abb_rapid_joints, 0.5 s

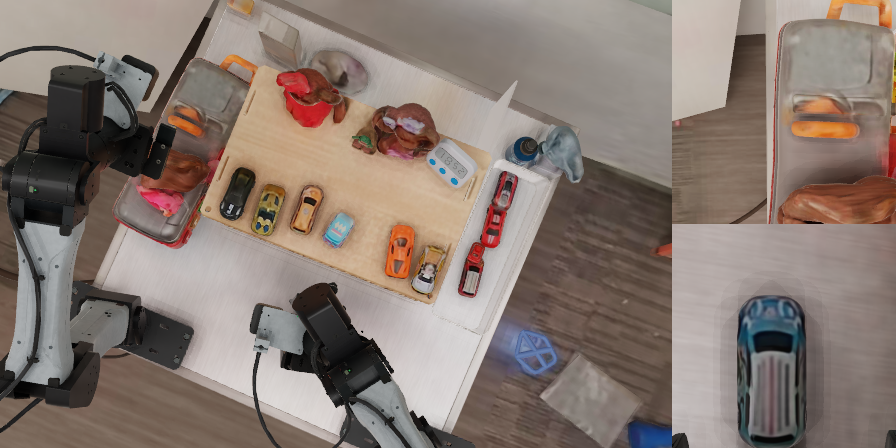R joints 54 65 28 -27 -18 -42, 98 -3 58, -1 51 -86, 98 16 8, 62. L joints 13 76 97 -84 7 12, 274 273 313, 46 -2 -89, -2 -100 1, 97. Camera 181 -43 1567, 5 2 -100, 38 -93 0
T_ROB_R: MoveAbsJ [54.4,65.2,28.1,-27.3,-17.6,-41.7], vmax, fine, tool0;
T_ROB_R: g_MoveTo 61.9;
T_ROB_L: MoveAbsJ [13.0,76.5,97.0,-83.6,7.0,12.0], vmax, fine, tool0;
T_ROB_L: g_MoveTo 97.2;

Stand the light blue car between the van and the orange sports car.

T_ROB_R: MoveAbsJ [57.6,72.8,25.4,-17.3,-16.2,-37.7], vmax, fine, tool0;
T_ROB_R: g_MoveTo 61.5;
T_ROB_L: g_MoveTo 97.9;
